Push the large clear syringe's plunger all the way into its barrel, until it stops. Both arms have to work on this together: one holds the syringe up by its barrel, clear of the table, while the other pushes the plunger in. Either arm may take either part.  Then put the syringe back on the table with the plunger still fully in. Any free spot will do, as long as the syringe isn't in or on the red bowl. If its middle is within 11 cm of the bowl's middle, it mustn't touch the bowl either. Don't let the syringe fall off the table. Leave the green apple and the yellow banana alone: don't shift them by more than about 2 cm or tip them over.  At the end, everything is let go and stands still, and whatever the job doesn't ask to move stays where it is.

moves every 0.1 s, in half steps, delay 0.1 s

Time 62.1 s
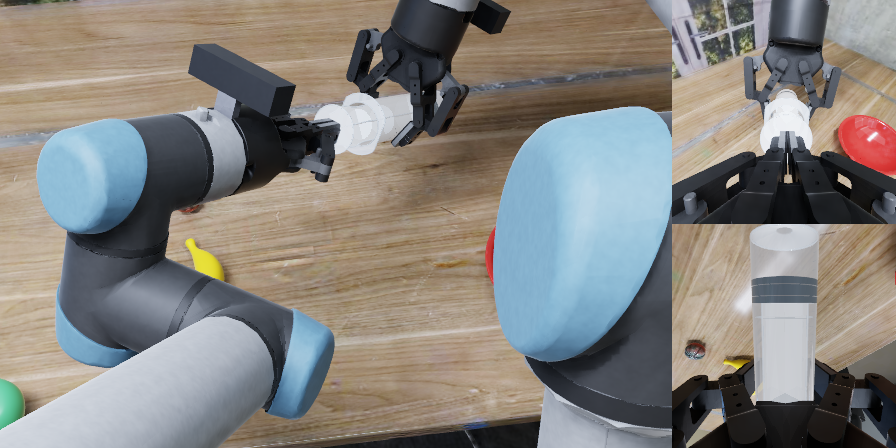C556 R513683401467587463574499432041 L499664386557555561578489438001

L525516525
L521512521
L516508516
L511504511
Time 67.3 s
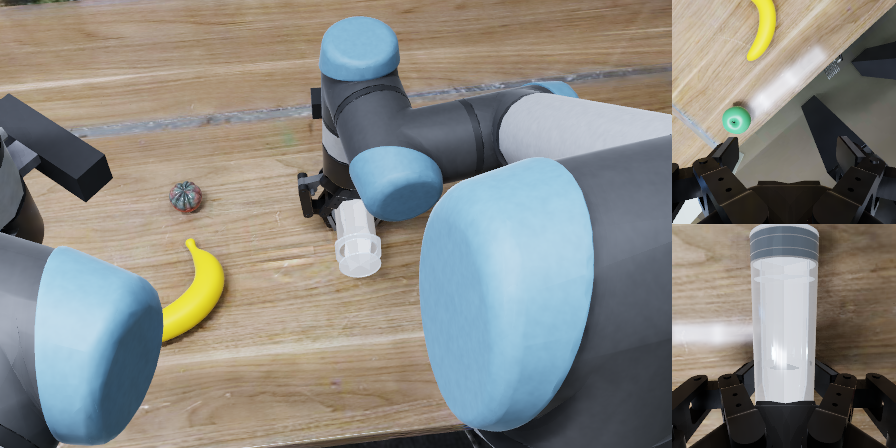C556 R506721397500600500600500509041 L443651326499600499582500442085

R500496500500500500540
R500496500502500500540
R500488500502500500540
R500478500500500500529
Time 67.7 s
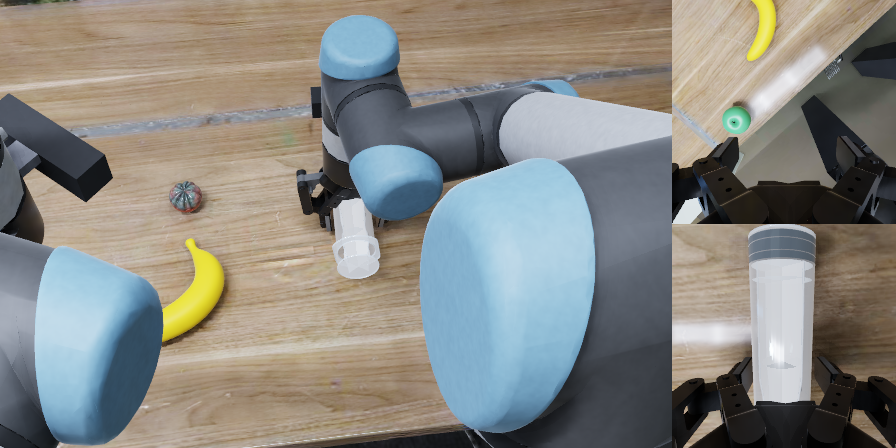C556 R506721397500600500600500509064 L443651326499600499582500442085

R500450500500500500514
R502426500
R500390500
R500362500
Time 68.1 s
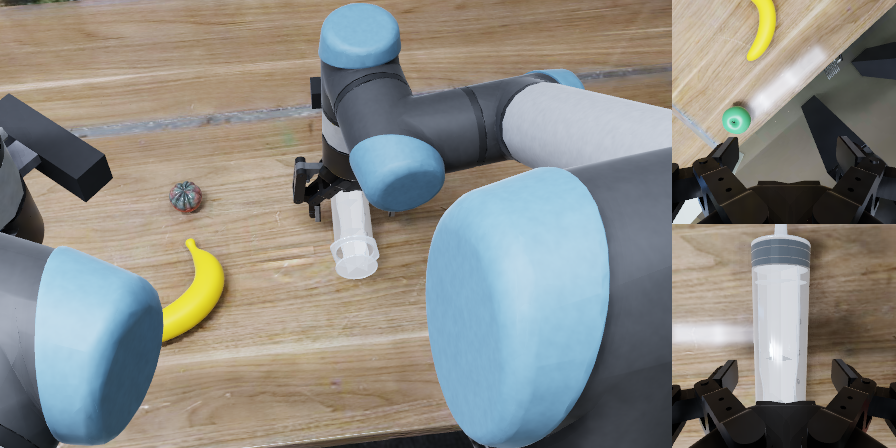C556 R506716397500600500600500509084 L443651326499600499582500442085

R500356500
R500358498
R500384498
R502410498
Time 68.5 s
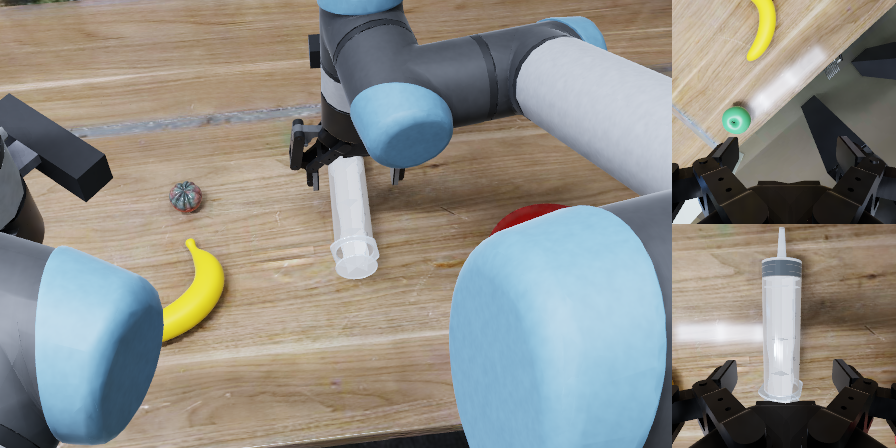C556 R506699397500600500600500509085 L443651326499600499582500442085

R502442498
R502466500
R500482500
R500492500
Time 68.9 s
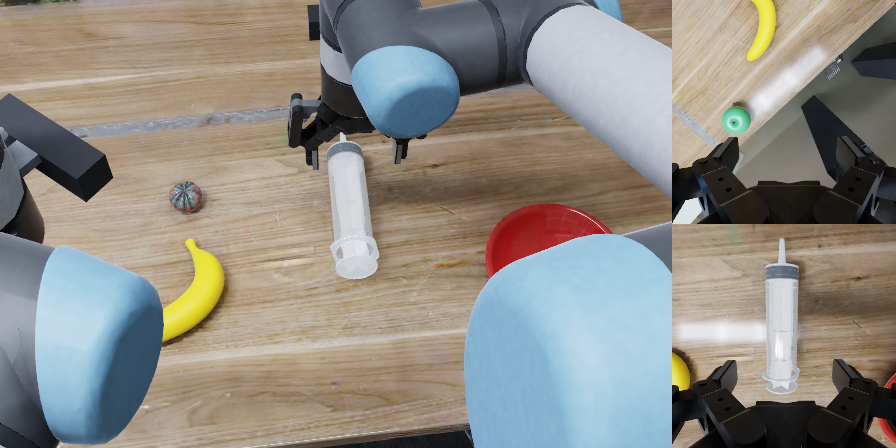C556 R506691397500600500600500509085 L443651326499600499582500442085

hold
hold
hold
hold
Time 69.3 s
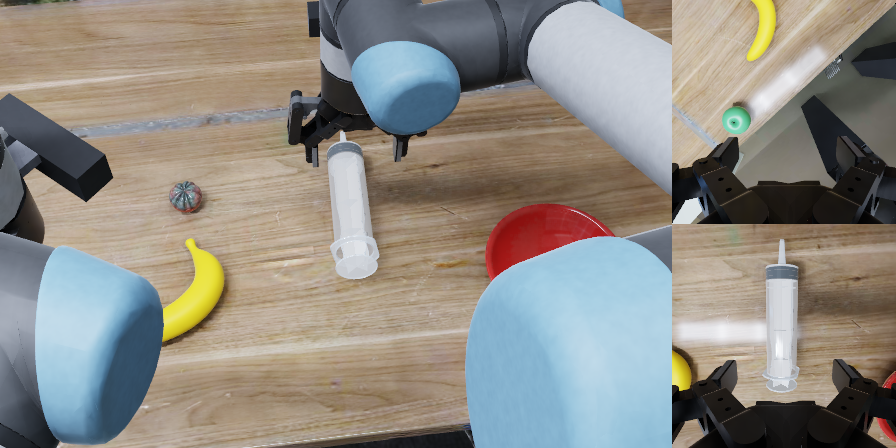C556 R506690397500600500600500509085 L443651326499600499582500442085

hold
hold
hold
hold
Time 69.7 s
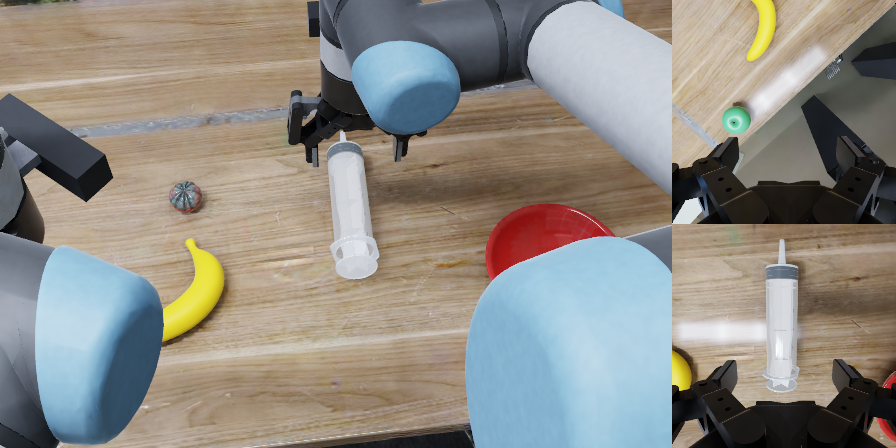C556 R506690397500600500600500509085 L443651326499600499582500442085

hold
hold
hold
hold
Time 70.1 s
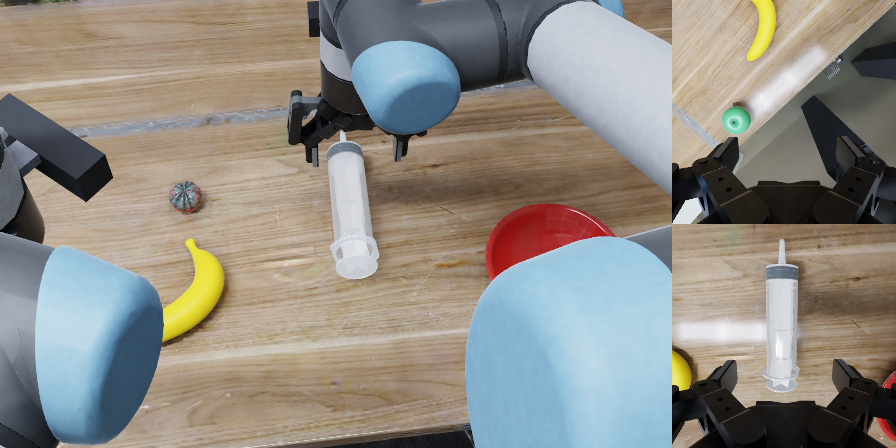C556 R506690397500600500600500509085 L443651326499600499582500442085

hold
hold
hold
hold
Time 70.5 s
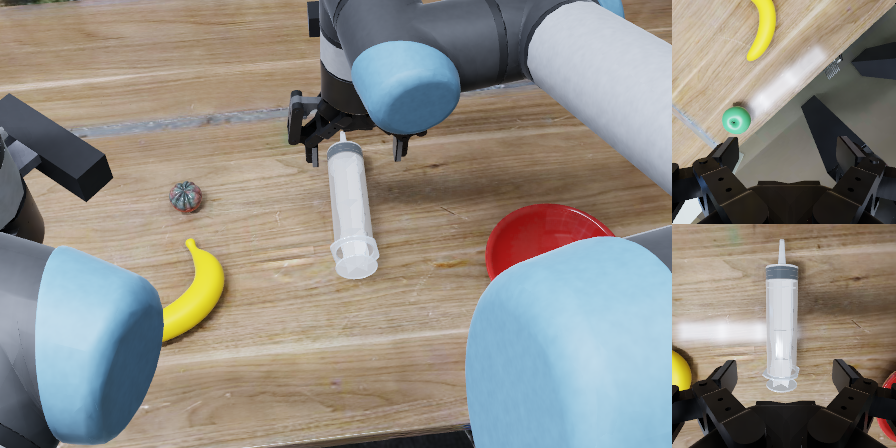C556 R506690397500600500600500509085 L443651326499600499582500442085

done
